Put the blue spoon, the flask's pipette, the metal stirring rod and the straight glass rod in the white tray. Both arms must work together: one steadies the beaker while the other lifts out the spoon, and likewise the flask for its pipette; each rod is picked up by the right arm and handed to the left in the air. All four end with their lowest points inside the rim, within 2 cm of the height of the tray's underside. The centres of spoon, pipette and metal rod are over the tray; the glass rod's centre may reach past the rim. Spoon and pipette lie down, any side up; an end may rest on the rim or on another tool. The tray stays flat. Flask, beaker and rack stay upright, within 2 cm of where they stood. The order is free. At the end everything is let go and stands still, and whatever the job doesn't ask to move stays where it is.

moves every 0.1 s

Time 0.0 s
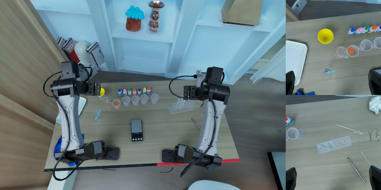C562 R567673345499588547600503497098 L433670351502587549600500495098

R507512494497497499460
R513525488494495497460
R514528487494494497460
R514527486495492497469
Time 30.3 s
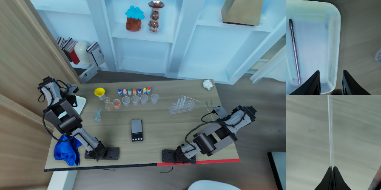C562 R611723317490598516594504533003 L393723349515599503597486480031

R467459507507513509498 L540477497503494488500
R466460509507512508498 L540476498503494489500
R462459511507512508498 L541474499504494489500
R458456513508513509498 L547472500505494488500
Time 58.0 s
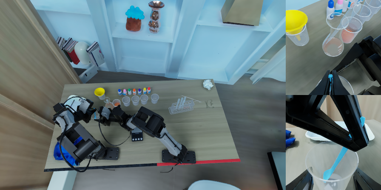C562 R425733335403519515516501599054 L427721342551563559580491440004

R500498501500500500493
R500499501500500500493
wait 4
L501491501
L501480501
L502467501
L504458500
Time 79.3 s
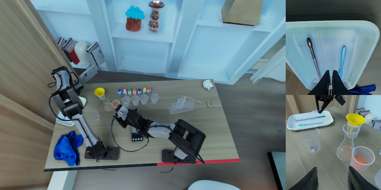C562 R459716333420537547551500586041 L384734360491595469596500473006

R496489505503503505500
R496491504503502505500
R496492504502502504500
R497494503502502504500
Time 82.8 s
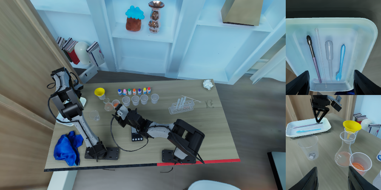C562 R458714334420532551553500585041 L384730359489596476596504473059

L492447487510500508500
L496470489505501505500
L498486492
L498491495
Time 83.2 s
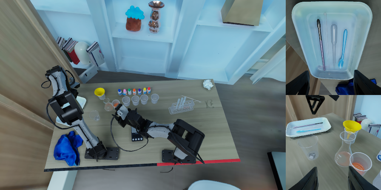C562 R458714334420532551553500585041 L383723357486597481596508473059

L497488497502500502500
L497488498502500503500
L497488498502500503500
L497488498502500502500
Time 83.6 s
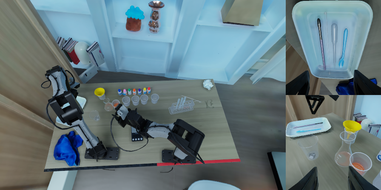C562 R458714334420532551553500585042 L383722356486597481596509473059

L498489498
L498493499
L500497499
L500499500
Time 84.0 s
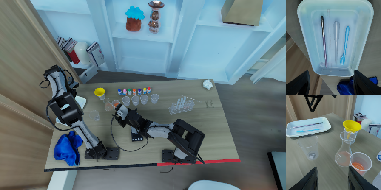C562 R458714334420532551553500585042 L382720356485597482596510473059

hold
hold
hold
hold
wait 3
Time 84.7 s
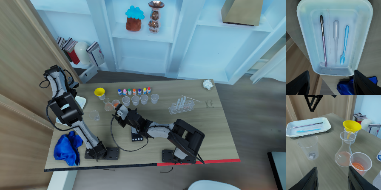C562 R458714334420532551553500585042 L382719356485597482596510473059

hold
hold
hold
hold
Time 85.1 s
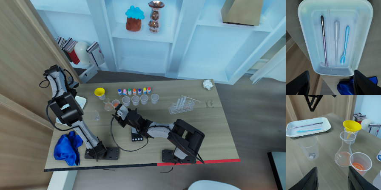C562 R458714334420532551553500585042 L382719356484597482596510473059

hold
hold
hold
hold
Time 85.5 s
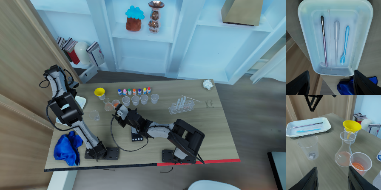C562 R458714334420532551553500585042 L382719356484597482596510473059

done
